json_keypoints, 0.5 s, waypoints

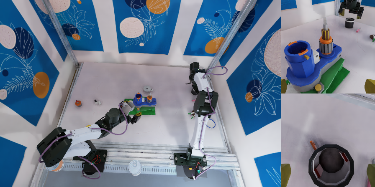R 519 -423 82, 22 -48 -85, -94 -33 -5, 87. L 257 51 169, 69 -68 -25, -71 -71 0, 88. Camera -165 18 991, 55 0 -84, 4 -100 3
{"right": {"points": [493.1, -365.2, 183.7, 569.8, -405.0, 84.6, 468.6, -440.6, 78.8]}, "left": {"points": [174.2, 133.1, 198.8, 218.6, 12.9, 168.9, 294.9, 89.5, 169.3]}}

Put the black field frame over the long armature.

{"right": {"points": [497.8, -372.6, 147.6, 569.5, -410.0, 43.9, 468.3, -446.4, 42.9]}, "left": {"points": [174.3, 133.1, 198.9, 218.5, 12.7, 169.0, 295.0, 89.6, 169.4]}}
